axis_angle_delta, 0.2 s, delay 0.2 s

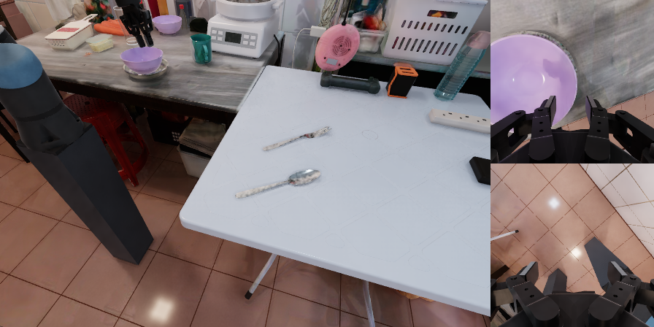R 324 -247 302, 0 -1 -100, -68 -74 1, 85. L 103 622 130, 24 -7 -97, 94 -25 25, 38. Camera 677 -130 439, -18 67 -72, 96 28 2

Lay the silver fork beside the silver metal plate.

right position: 0.0 0.0 0.0
left position: 13.2 -3.6 -0.5; rotation: 0.12 0.33 -0.94 8.8; gripper: 3.8
